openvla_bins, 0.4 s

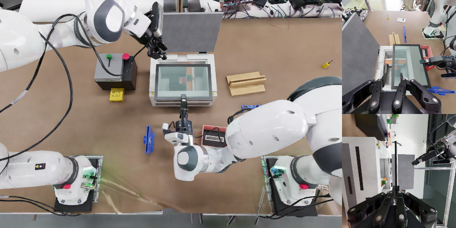R 58 -75 791, 1 -95 30, -2 -30 -95, 6. L -31 -260 744, 55 28 79, -2 95 -33, 41. Camera 938, -2 -32 -95

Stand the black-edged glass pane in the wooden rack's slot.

128 128 128 129 129 128 0 128 128 128 128 128 128 119
